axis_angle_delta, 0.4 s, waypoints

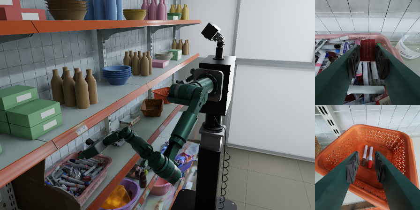R 458 -749 133, 81 -10 -58, -12 -99 -1, 28. L 508 573 138, 83 1 -56, 1 -100 0, 25. Camera -225 1396 779, 35 -87 -34, -93 -37 0

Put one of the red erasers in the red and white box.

right position: 0.0 0.0 0.0; rotation: -0.72 0.47 0.52 0.1; gripper: 2.8
left position: 0.6 -15.9 -0.7; rotation: 0.03 -0.05 -1.00 6.4; gripper: 0.0
